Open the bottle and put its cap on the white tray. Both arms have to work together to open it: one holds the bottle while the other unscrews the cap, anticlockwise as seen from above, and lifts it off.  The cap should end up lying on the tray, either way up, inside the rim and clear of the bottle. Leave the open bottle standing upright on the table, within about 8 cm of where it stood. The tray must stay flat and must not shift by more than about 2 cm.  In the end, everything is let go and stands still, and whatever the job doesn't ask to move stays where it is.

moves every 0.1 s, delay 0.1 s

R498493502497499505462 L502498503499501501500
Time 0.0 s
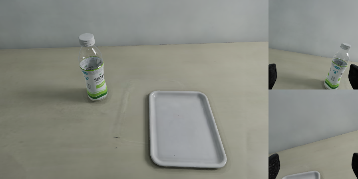C545 R575558304497501600597526502100 L429556302507496600597477493100

R495485504494498509462 L504496507497502502500
R491475508490497515476 L507494512496503503500
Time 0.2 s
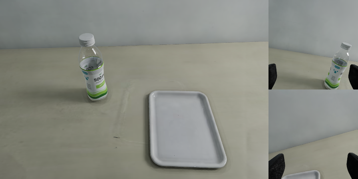C545 R575558304497504600596528502077 L429557302507497600597477493100

R488470512488496518495 L509488515497504503500
R486469515487497519500 L511485518498504504500
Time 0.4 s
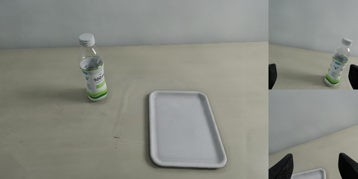C545 R574554305495509599593536502063 L430558304508502600597478492100

R484471517486497519500 L512486519498505504500
R481473520485497519500 L513488521498505504500
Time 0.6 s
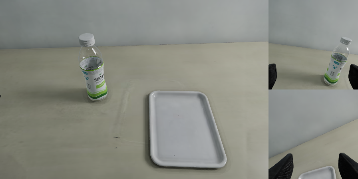C545 R572549307491516598589546501063 L431557306510505599597479491100

R479475521484498518500 L513489522498505504500
R477477523484499517500 L514491524498505505500
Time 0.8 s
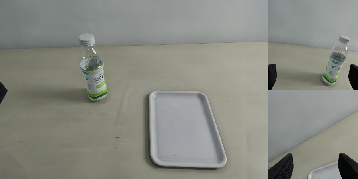C545 R569544311486523596583556498063 L433556310513508599597480489100

R476479524484500516500 L515492525498505505500
R475481526484500515500 L516495525498505504500
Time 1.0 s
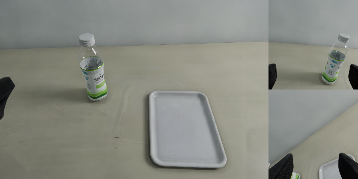C545 R564541314482531593576564494063 L435556313515512598598483488100

R473483527484500514500 L517496526498505504500
R469486527483500514500 L517499527498505504500
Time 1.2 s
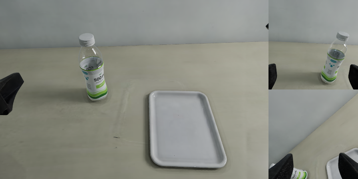C545 R560538318479538590571569487063 L437557317517515597598485485100

R466489526483500515500 L517501527498505504500
R477493518488500510500 L513499519500504502500
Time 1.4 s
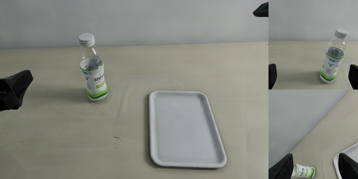C545 R555535323476545586565573480063 L440558321519519596598487483100

R475496517488500509500 L514500519500504502500
R470498520486500509500 L516503522499504503500
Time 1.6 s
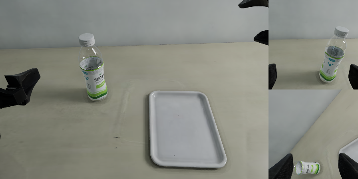C545 R550535327473551582560575473063 L442560324521521596598489481100

R475495516490500507500 L514501518500504502500
R472498516489500507500 L514502519500504502500
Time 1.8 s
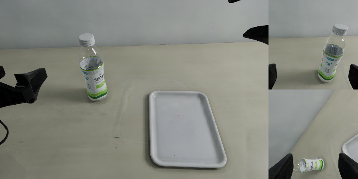C545 R546534329471554579557576468063 L444561327522523595597490480100

R468501517487501508500 L516506521499504502500
R472500515489501507500 L515504518500504502500
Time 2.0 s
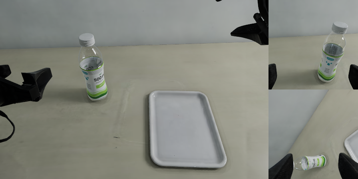C545 R542535332469559575554576463063 L445563329523525594597491478100

R470503515488501507500 L516507519500504502500
R466505515487501507500 L517510520500504503500
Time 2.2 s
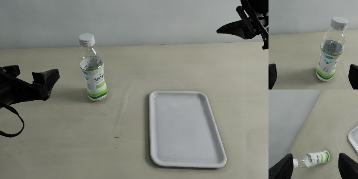C545 R537535334467562571550575457063 L447566332525528593597491477100

R469504513488501506500 L516507518500504503500
R467507512487501506500 L516509518500504503500
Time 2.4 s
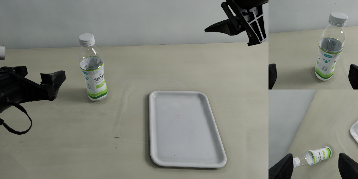C545 R530536338465567566547573450063 L451570335527531591596494474100

R464509512486502506500 L517512519499503502500
R467508510488501505500 L516511517500503502500
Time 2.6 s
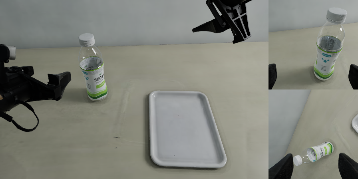C545 R525538340464571561544571444063 L453572337528533590596495472100

R466511509488502505500 L516512517500503502500
R463513508487502505500 L516515517500503502500
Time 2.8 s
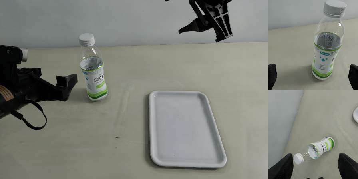C545 R521539341463573557542568440063 L454575339529535589596496471100

R465512507488502504500 L516514516500503502500
R464515505487502504500 L516516516500504502500
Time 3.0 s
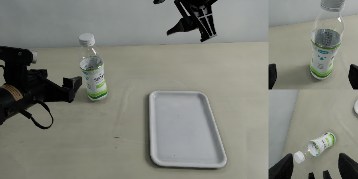C545 R515541342462576553540565435063 L457578341530537588595497469100

R466515503487502503500 L516516515500503501500
R468515502488502503500 L515515513500503501500
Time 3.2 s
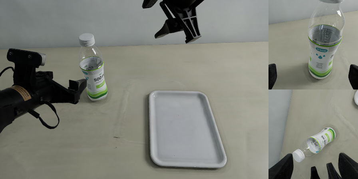C545 R508545344461579546537560429063 L459583343531539587595498468100

R476511501491501502500 L513510510501503501500
R480509500493501502500 L511507509501503501500
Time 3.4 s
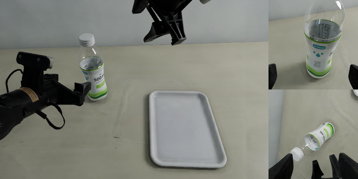C545 R505547344460581543536557426063 L460586344531540586594498467100

R483507500495501501500 L510506508
R485507499495501501500 L510505507501502501500
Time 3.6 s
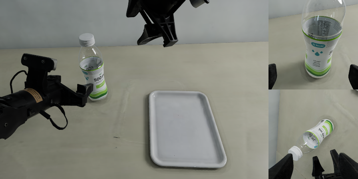C545 R502548344460582540535554424063 L461588345532541586594498466100

R487506499496500501500 L509503506
R489505499496500501500 L508502506
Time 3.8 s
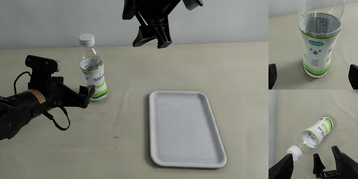C545 R500550344460583538534552422063 L462589345532542585594499465100

R490504499497500500500 L507502506502502500500
R490504499497500500500 L507501506
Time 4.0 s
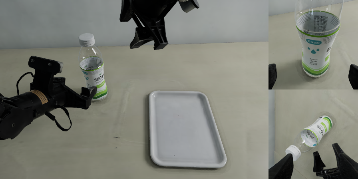C545 R498551344460584537534551421063 L463590346533542584593499464100

R490504499497500500500 L507501506
R492503500 L506500506
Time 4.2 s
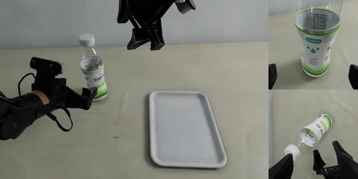C545 R497551344460584536534550420063 L463591346533543584593499464100

R495501499 L506498505
R497500499 L505496504
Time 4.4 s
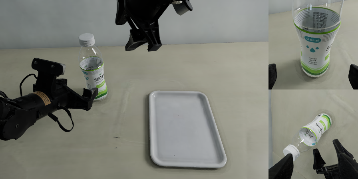C545 R496552344460585535534549419063 L464592346533543584593499464100

R498499499 L505496504
R498499499 L505496504
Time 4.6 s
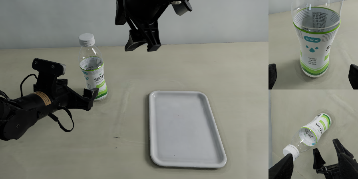C545 R496552344460585535534549419063 L464592346533543584593499464100

R498499499 L504496504
R498499499 L503496503
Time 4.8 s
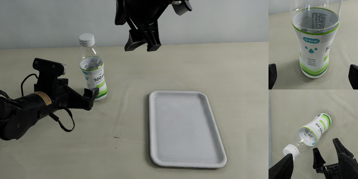C545 R495552344460585534534549419063 L465592347534542584593500463100

L502498502
hold
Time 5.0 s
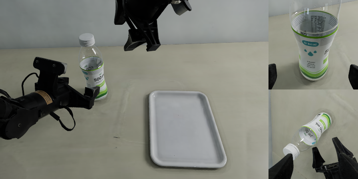C545 R495552344460585534534549419063 L465591347534541585593500463100

hold
hold
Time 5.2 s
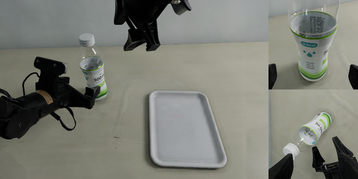C545 R495552344460585534534549419063 L465591347534541585593500463100

hold
L502500506
L504501512
L508504522
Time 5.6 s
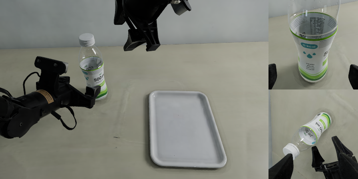C545 R495552344460585534534549419063 L466591349534540585593500463100

L510507528
L511511528
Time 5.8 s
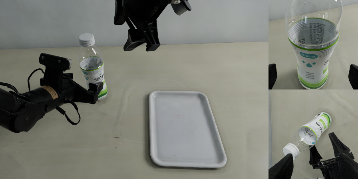C545 R495552344460585534534549419063 L468591354535539586593500463100

L510514526497500501500
L507514520497500502500
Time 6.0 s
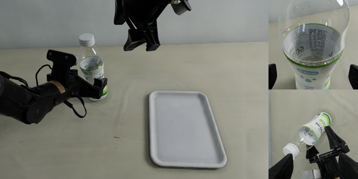C545 R495552344460585534534549419063 L470593359535539585593500463100

L505513515497500501500
L502509508
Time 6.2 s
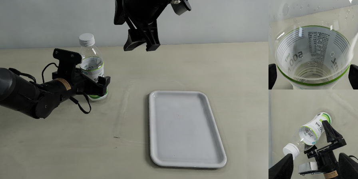C545 R495552344460585534534549419063 L471595362534540585593500463100

L500506503
L499504500498500501460
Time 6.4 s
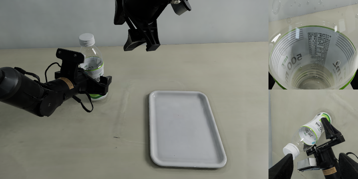C545 R495552344460585534534549419063 L472595363534540585593500463100

L498504499498500501460
L498504499498500501460
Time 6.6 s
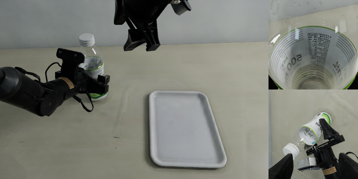C545 R495552344460585534534549419063 L472595363534540585593500463075

L499503499499500501460
L499503499499500501460
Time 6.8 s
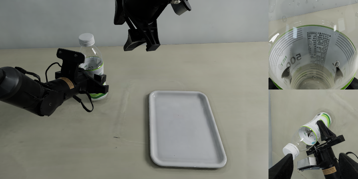C545 R495552344460585534534549419063 L472596363534540585593500463059

L499503499499500501460
L499502499499500500460
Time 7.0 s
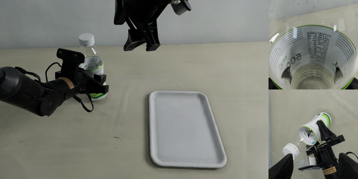C545 R495552344460585534534549419063 L472596363534540585593500463059

L500499499500500502490
L500495499502500503490
L502492499506501507490
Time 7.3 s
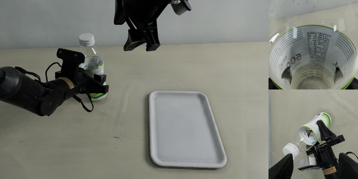C545 R495552344460585534534549419063 L472596363534540585593501462059

L502489499510501511490
L503487499514501515490
